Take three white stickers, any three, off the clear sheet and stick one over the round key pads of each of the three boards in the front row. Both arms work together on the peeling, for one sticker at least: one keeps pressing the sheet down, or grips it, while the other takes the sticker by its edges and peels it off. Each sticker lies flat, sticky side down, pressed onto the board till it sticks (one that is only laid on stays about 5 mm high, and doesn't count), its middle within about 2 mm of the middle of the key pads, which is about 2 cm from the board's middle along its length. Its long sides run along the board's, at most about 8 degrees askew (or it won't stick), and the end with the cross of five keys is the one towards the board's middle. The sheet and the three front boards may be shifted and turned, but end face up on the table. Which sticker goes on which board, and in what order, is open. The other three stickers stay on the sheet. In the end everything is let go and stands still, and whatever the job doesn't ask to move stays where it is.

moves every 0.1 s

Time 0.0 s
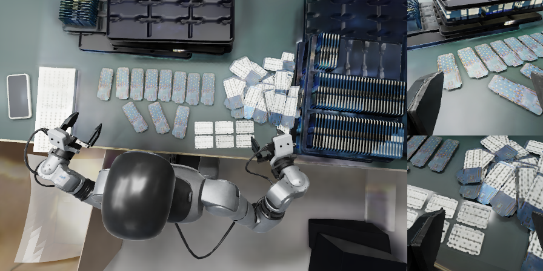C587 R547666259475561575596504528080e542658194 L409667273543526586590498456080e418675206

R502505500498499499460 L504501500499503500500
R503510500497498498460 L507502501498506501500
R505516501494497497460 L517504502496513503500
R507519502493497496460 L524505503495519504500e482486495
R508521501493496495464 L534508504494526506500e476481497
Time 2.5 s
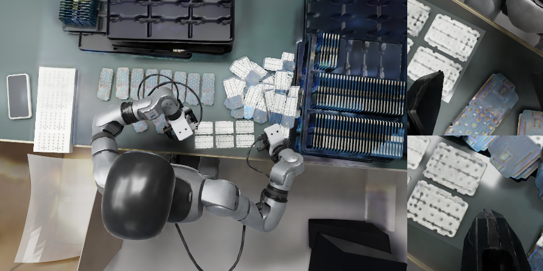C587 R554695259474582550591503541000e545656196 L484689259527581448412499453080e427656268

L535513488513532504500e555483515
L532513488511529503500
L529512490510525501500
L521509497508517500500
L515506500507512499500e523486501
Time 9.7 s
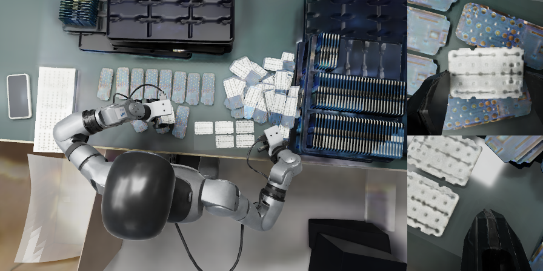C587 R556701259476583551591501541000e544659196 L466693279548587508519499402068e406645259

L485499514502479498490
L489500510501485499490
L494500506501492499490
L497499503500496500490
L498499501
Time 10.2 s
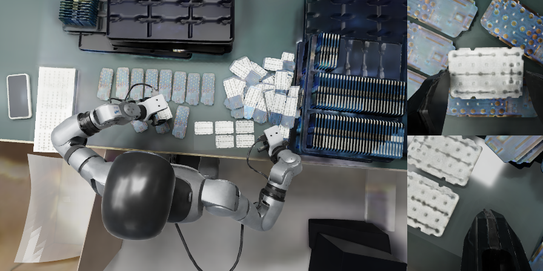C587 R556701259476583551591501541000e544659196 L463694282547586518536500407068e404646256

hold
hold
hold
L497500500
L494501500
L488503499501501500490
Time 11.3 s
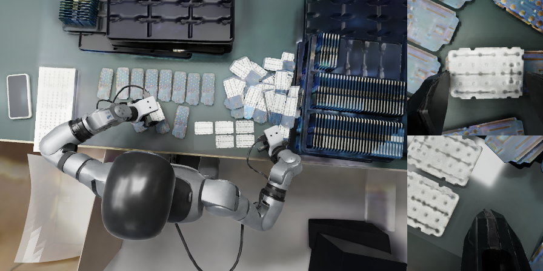C587 R556701259476583551591501541000e544659196 L456697281548586516534499406068e399643250

L499509501
L499509501
L499509500
L499510499
L499509499
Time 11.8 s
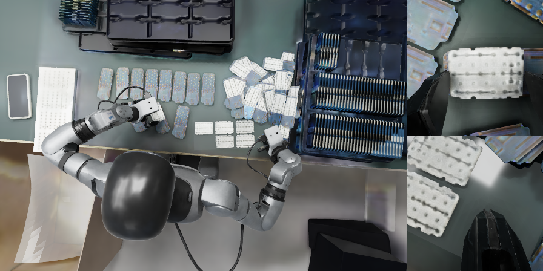C587 R556701259476583551591501541000e544659196 L456700281548586517534499406068e400645250

L499509499
L499508499
L499506499
L499504498
L499502498
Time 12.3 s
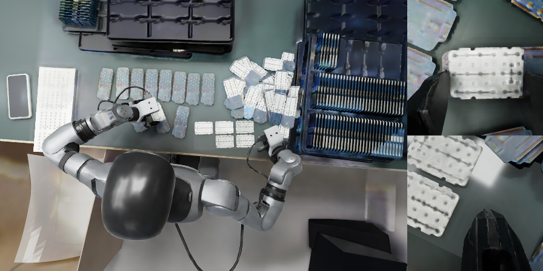C587 R556701259476583551591501541000e544659196 L456701281548586516534499406068e400645250

L499502498
L499503498
L499503498
L499503498
L499503498
L499503498
L499503498
L499503498
L499502498
L499503498
L499503498
L499502498
L499502498
L499502498500500500514
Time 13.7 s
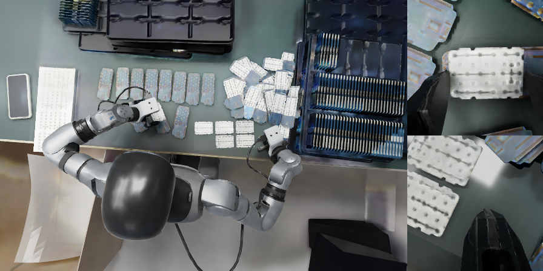C587 R556701259476583551591501541000e544659196 L456701281548586517534499406069e400645250

L499502498500500500512
L499502499500500500509
L498502501
L498501502
L498501501
L498501501
L498501501
L498496502
L498492502
L504485499499504502500
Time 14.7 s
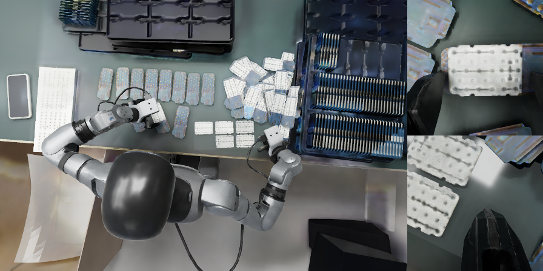C587 R556701259476583551591501541000e544659196 L455700281547587517533500406079e400645251

L512479496499509502500
L524480489499519504500
L533484482498527506500
L539489479498534508500
L537494479499535511500
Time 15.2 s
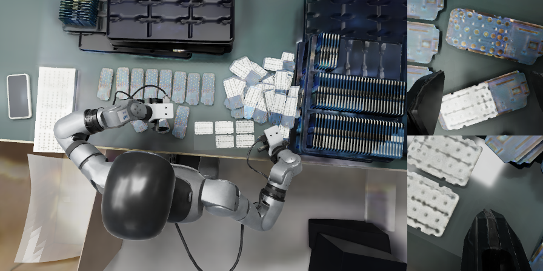C587 R556701259476583551591501541000e544659196 L470691275545589499497500400079e410643262

L538498479501536511500
L538500481502535511500
L539501483503535510500
L540501484504535510500
L541502485506536508500
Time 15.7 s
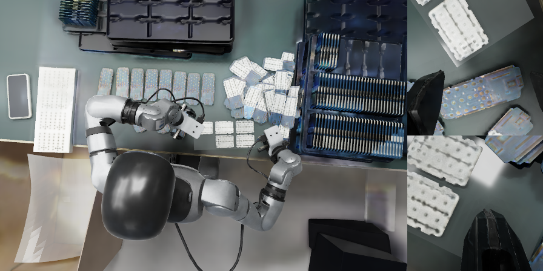C587 R556701259476583551591501541000e544659196 L488691265525595481443499418079e435638274

L541502487507536507500
L542502487508536506500
L544502488508536505500
L544504488509537504500e552500483
L545504489509537503500e550504477
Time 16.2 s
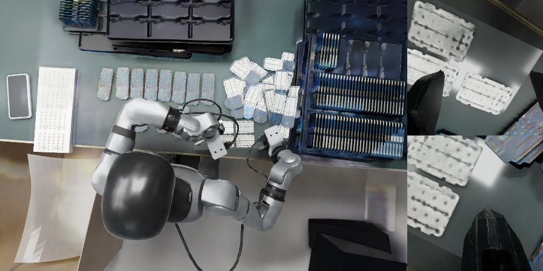C587 R556701259476583551591501541000e544659196 L507693255506598481407499463079e460634271

L541505494510533501500
L537506496510529501500
L525508501507520500500
L517508503505513500500
L507505506503506500500
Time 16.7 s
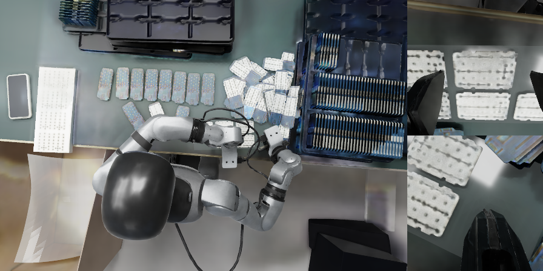C587 R556701259476583551591501541000e544659196 L520696251501599489400501497079e474637261

L503502504502502500500
L500499504
L500499503
L500499503
L500499503
L500499502
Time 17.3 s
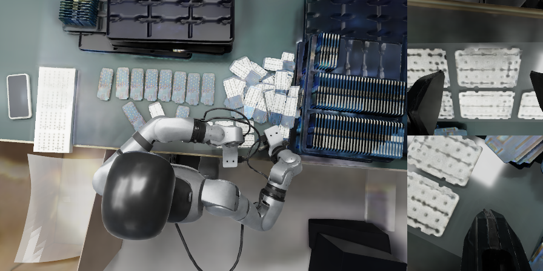C587 R556701259476583551591501541000e544659196 L521697252501600490400501499079e475638260

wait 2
R500501500 L499500501
L499502502
R500502500 L498505503501499501500
R500503499 L497508504
R500503499 L498510502
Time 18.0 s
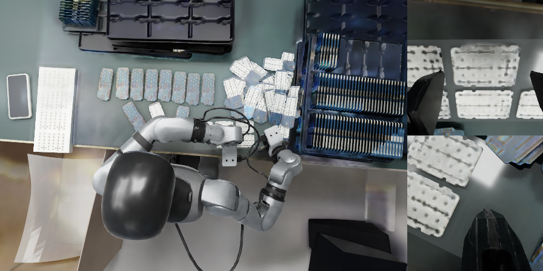C587 R556701259476583551591501542000e544659196 L520699253499600491400499498079e475639260

R500504499 L499510500
R500504499 L500509500
R499504498 L500507500
R499504498 L500506500
R499504499 L500506499
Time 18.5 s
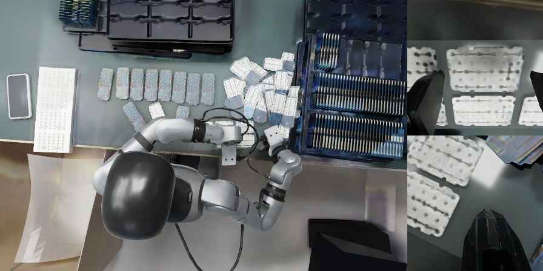C587 R556701259476582551591501542000e544659196 L520701253499600491400499498079e475640260

R499503499 L500505498499500500494
R499504498 L500504498499500500494
R498504498 L499503499500500501492
R499503499 L499503499500500501495
R498503499 L499503499500500501494
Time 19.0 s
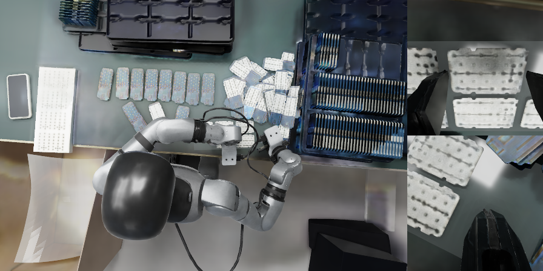C587 R556702259475582551591501542000e543659196 L520702253500600491400499498071e475641260

R498503499 L499504499
R499503499 L498503498500500501488
R499503499 L498503499500500501489
R498503499 L499503498499500500490
R498503499 L499503499500500500491
R499503499 L499503499500500500491
R498503499 L499503499
R499503499 L499503500
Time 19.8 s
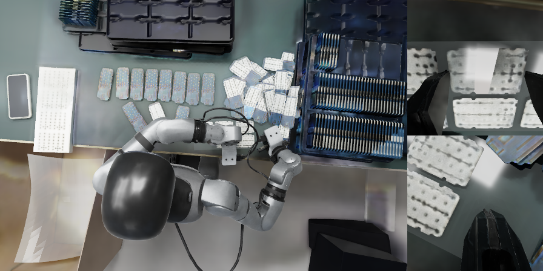C587 R556702259475582551591501542000e543659196 L520702253499600491400499498068e475641259

R498503499 L499503500
R498503499 L499503500
R498503499 L499503500
R498503499 L499503500
R499503499 L499503500
R498503499 L499503500
R498503499 L499503500
R498503499 L499503500
R498503499 L499499500
R499503499 L499496500
R498503499 L499492500
R498503499 L500488500
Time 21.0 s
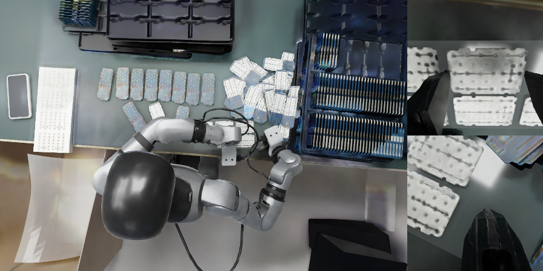C587 R556702259475582551591501542000e543659196 L520701253500600492400500498068e475640260

R498503499 L500486500
R498503498 L500485499
R498503499 L495485501498495500490
R499503499 L490485503498490500490
R499501498 L480488508498481500490
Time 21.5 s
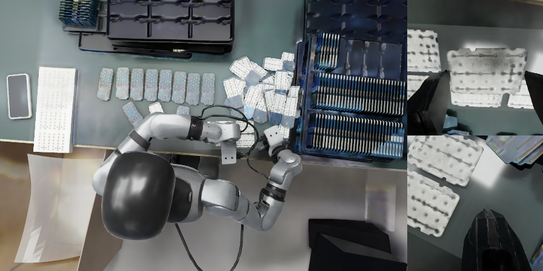C587 R556702259475582551591501542000e543659196 L517695256500600493400499490068e471636263

R499499499 L473489511498474500490
R499500499 L466492513498469499490
L463493515498466499490
L461495515498465499490
L461496515499465499490
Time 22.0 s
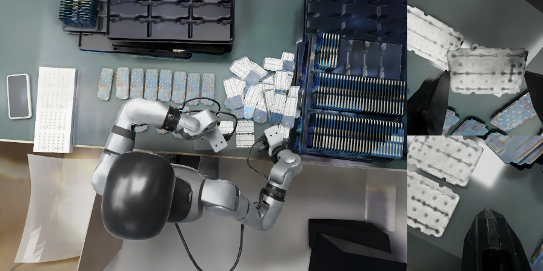C587 R556702259476582551591501542000e544659196 L501692265504600492417499444068e457634272

L461496516499464499490
L462497517500464500490
L462497518500465500490
L463498519500465499490
L467499518501469499490
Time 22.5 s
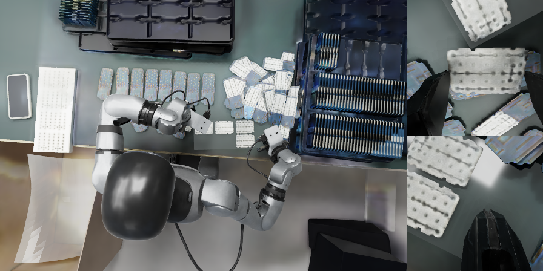C587 R556702259476582551591501541000e544659196 L485693272507600494454498411068e443638275

L472499515501473499490
L482499511501482499490
L487501507500488499490
L495500503500495499490
L498499501
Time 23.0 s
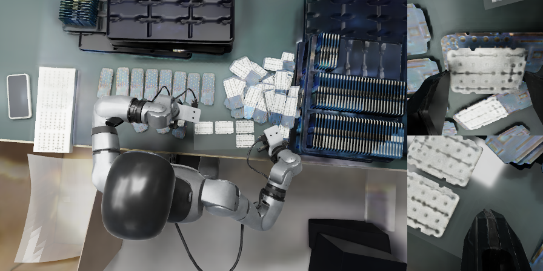C587 R556702259476582551591501541000e544659196 L477694276509600497480499402068e436641275

L501498501
L501498501
L501498501
L501498501
L501498501
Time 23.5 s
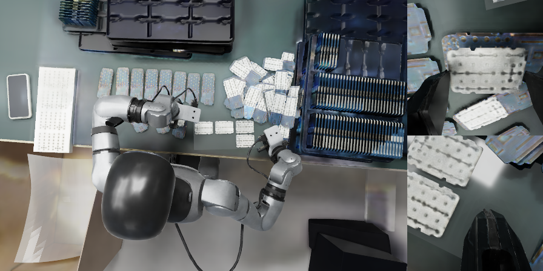C587 R556702259476582551591501541000e544659196 L477694277509600497481499402068e436641275

hold
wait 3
L501501500
L503503501
L505507502
L506511502
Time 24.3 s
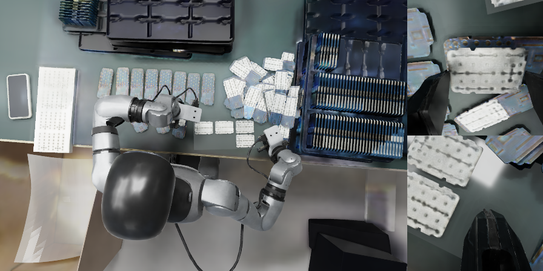C587 R556702259476582551591501541000e544659196 L478694277510599497480499402068e437641275

L504512501
L501512502e502500500
L500510502e501498500
L499510497
L499509499
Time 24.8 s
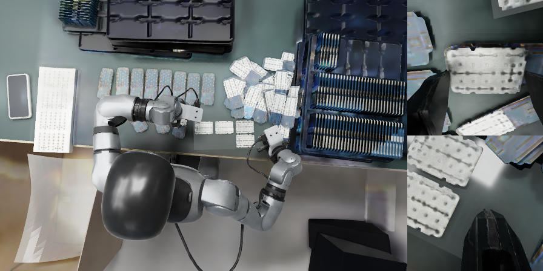C587 R556702259476582551591501541000e544659196 L479698278510599498480500402068e438642275

L499509499
L499510499
L500510499
L500508499e502496501
L500506499e502493501
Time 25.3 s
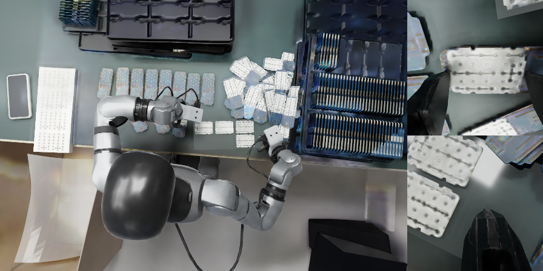C587 R556702259476582551591501541000e544659196 L479701278510599498480500402068e438643275

L499503497
L499502497
L499501498
L499501498
L499502498
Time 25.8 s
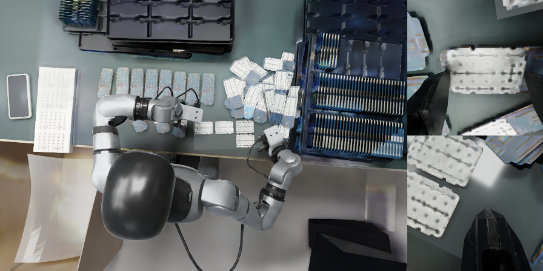C587 R556702259476582551591501541000e544659196 L479701278510599498480500402068e438641275

L499502499
L499502499
L499502499
L499501499
L499501499
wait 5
L499501499500499501514
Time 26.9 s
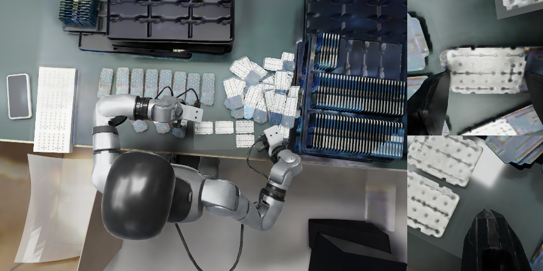C587 R556702259476582551591501541000e544659196 L479701278510600498480500402069e438641275

L500501499500499500512
L500500499500499500509
L500501497
L500501497
L500501497
L500501497
L500500497
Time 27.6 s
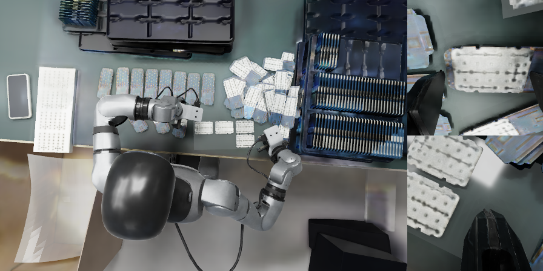C587 R556702259476582551591501541000e544659196 L479701279510600500482502402078e438641275

L500500498
L500495498
L500491499
L503484501501505499500e502479502
L507479504503509498500e503472502
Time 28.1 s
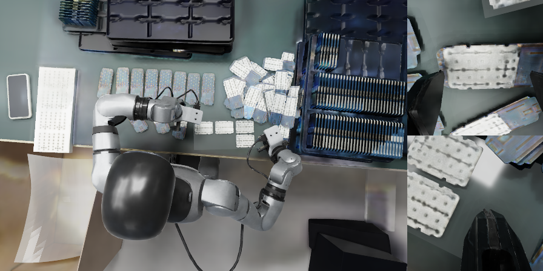C587 R556702259476582551591501541000e544659196 L478699276508600495480497402079e438640275

L512482502503518498500
L515487497501525498500
L520490498502531497500
L522492498503535496500
L523494497503537496500
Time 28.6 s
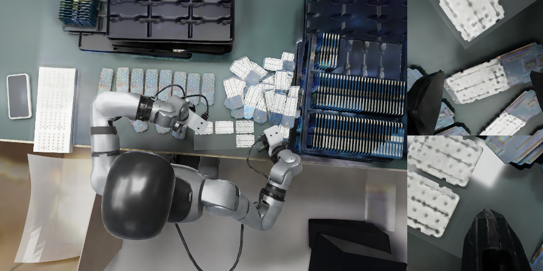C587 R556702259476582551591501541000e544659196 L485694271508599488441495420079e442629275

L523495498503537496500
L524497499503537496500
L524497500503537495500
L524499500503537495500e514508499
L524499501502537496500e516511498
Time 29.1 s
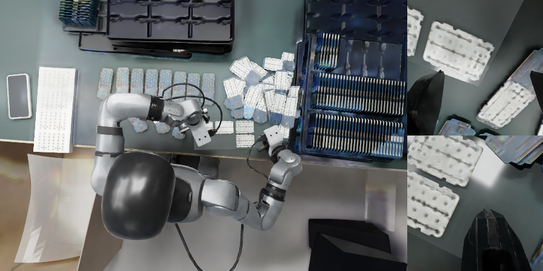C587 R556702259476582551591501541000e544659196 L493695266503598481407496463079e449630274

L522501502502533496500
L521501503503529496500
L515503504503519496500
L511504505503513497500
L506501507503506498500
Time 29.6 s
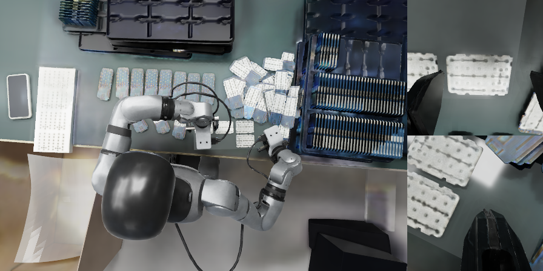C587 R556702259476582551591501541000e544659196 L499698264499598479400498496079e455634273

L505499507503503498500
L504497507503500498500
L504497506503500498500
L504497506503500498500
L504497506502500498500
L503497505
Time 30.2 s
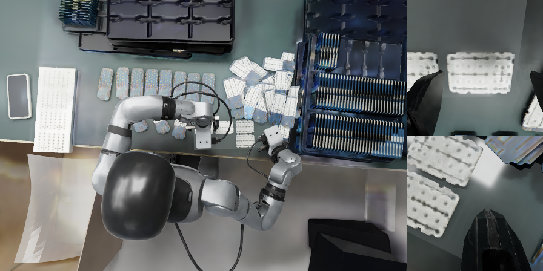C587 R556702259476582551591501541000e544659196 L499698265499598480400498498079e455634273

L503497504
L502498502
L501499502
hold
hold
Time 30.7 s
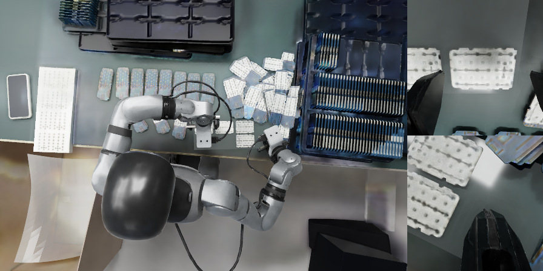C587 R556702259476582551591501541000e544659196 L499697266500598481400499498079e455634273

hold
hold
L501503501
L503506502500500502500
R499501500 L502509502
R500502500 L500510501
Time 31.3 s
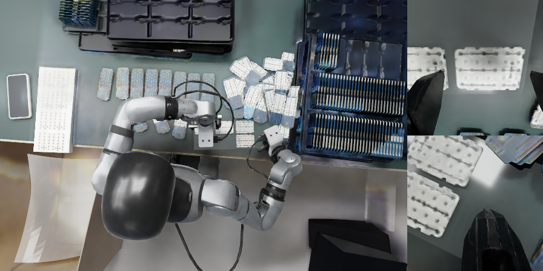C587 R556702259476582551591501541000e544659196 L501699266499598482400499498079e457635272

R499502500 L498510501
R499503499 L498509499
R499503499 L498508499
R498503500 L499507499
R498503500 L499506498500501501494
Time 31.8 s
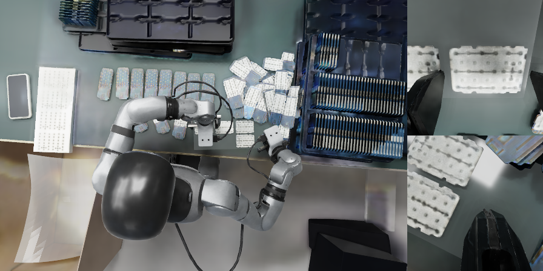C587 R556702259475582551591501542000e544659196 L500701267498598482400498498079e457637272

R498503499 L499505498500501500494
R498503499 L498504498500500500492
R498503499 L498504498499500500495
R498503499 L499504499500500499494
R498503499 L499504499
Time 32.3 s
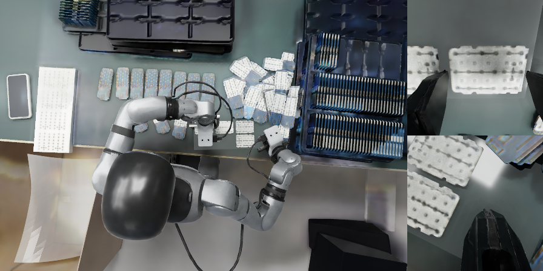C587 R556702259475582551591501542000e544659196 L500702267499598482400498498071e457637272

R498503500 L499503498499500499488
R498503500 L500503499499499500489
R498503499 L500503498499500500490
R498503499 L500503498499500500491
R498503499 L500503498500500500491
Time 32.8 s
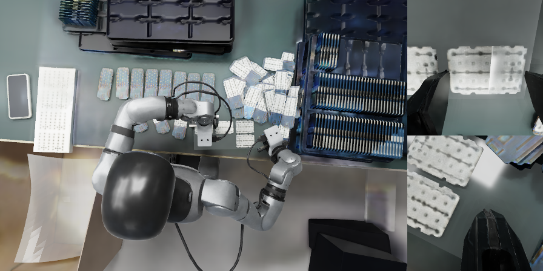C587 R556702259475582551591501542000e544659196 L500702267499598482400499499068e457637272

R498503500 L500503498
R498503499 L500503498
R498503499 L500502498
R498503499 L500502499
R498503500 L500502499
R498503500 L500503499
R498503499 L501502499
R499503499 L501502499
R498503499 L500502499
R498503499 L500502498
R498503499 L500499498
R498503500 L500495499
R498503500 L501491499
R498503499 L501488500
R499503499 L500485500
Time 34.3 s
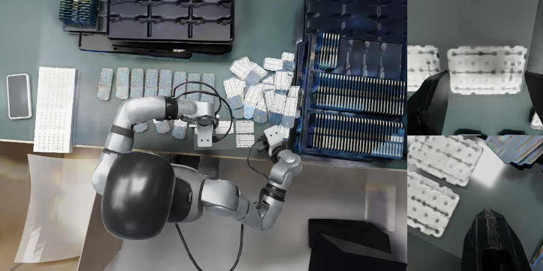C587 R556702259475582551591501542000e544659196 L500700267499599484400499499068e457636273

R498503499 L500484500
R498503499 L495484500498494500490
R498503499 L490486501498489500490
R498497498 L481488503498479500490
R498490498 L475490505499473499490
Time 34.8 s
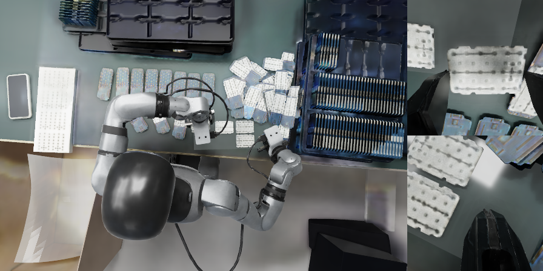C587 R556702259476582551591501542000e544659196 L497695269501599483401499486068e452632274

R498479495 L469492506499467500490
R500468494 L466493506499465500490e460498502
R499462495503499499540 L465494507499463500490e460502499
R499462494503499499540 L465495508499463499490
R499468495503499499540 L465495508500463500490
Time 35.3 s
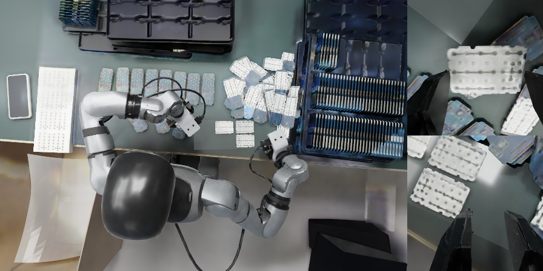C587 R556690254476583550592502540035e544654193 L480692274512598487426500433068e432631274

R500473497503499499540 L464496507499463500490
R500483500502499500537 L464497507499463500490
R500490501502499500523 L464498508499463500490
R500495502501499499508 L465498508499464500490
R500496502 L465498508499464500490
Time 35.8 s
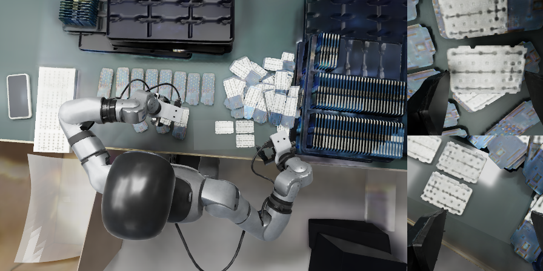C587 R555686253476583551592502540078e545652192 L464692279517598495475499403068e418633269

R500496502 L464498509500463500490
R500496502 L464498509500463500490e476514483
R501497501 L465498510500464499490
Re501494498 L466497512501464499490
Re501494498 L469497512501467499490
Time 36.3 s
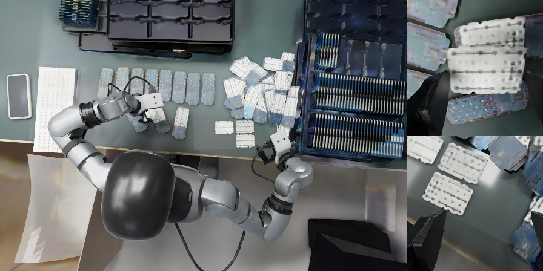C587 R555685253476583551591501541078e545651191 L448693282516599505529500404068e408638262

L473498509500471499490
L481499507501480499490e490495490
L487500505500486499490e493491493
L495501501499493499490
L500503497498497499490
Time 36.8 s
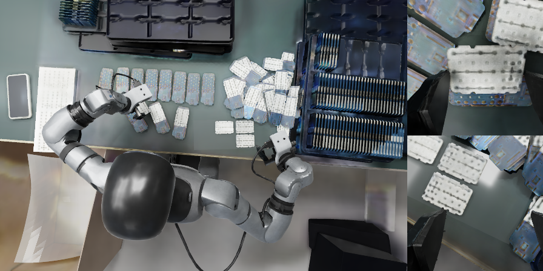C587 R555685253476583551591501541078e545650191 L441693285514598510552501415068e405638259

L500500498
L501500498
L500500498
L500500498
hold
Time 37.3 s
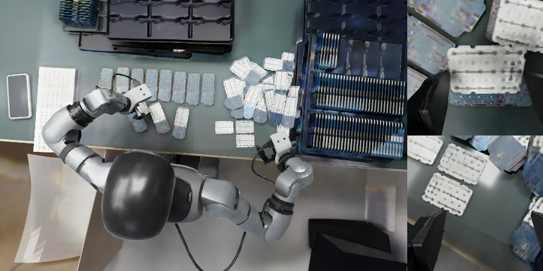C587 R555685254476583551591501541078e545650191 L441693285515598510553501415068e405638259

hold
hold
hold
L498500499
L496501498
L491502497
